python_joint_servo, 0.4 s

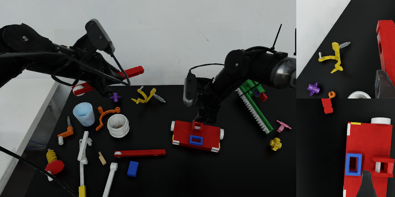R joints 20 106 -81 12 54 -68, 380 -116 180, 17 24 -96, 98 -17 14, 49. L joints -11 87 -78 -35 50 67, 376 115 338, 47 -55 -69, -86 -47 -21, 18. Camera 20 25 635, 68 3 -73, -1 -100 -4
right.servo_j([0.353, 1.854, -1.407, 0.209, 0.950, -1.180])
right.gripper.move(0.049)
left.servo_j([-0.197, 1.511, -1.361, -0.615, 0.875, 1.163])
left.gripper.move(0.018)

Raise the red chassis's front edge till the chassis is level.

right.servo_j([0.461, 1.979, -1.350, -0.029, 0.917, -0.882])
right.gripper.move(0.050)
left.servo_j([-0.121, 1.312, -1.193, -0.500, 0.837, 0.940])
left.gripper.move(0.000)
